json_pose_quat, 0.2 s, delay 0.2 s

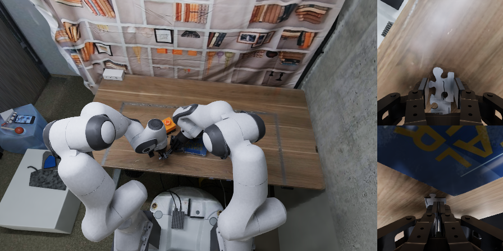R 404 107 23, -41 57 -71, -82 -57 1, 1. L 375 156 27, 0 0 -100, 82 57 0, 31. Camera -168 -22 1219, 54 3 -84, 6 -100 1
{"right": {"position": [0.404, 0.107, 0.023], "rotation": [0.172, -0.819, 0.429, 0.339], "gripper": 0.001}, "left": {"position": [0.375, 0.156, 0.027], "rotation": [0.001, -0.463, -0.887, 0.000], "gripper": 0.031}}

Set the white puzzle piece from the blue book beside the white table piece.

{"right": {"position": [0.407, 0.109, 0.017], "rotation": [0.174, -0.819, 0.428, 0.340], "gripper": 0.000}, "left": {"position": [0.374, 0.156, 0.025], "rotation": [0.001, -0.467, -0.884, 0.002]}}
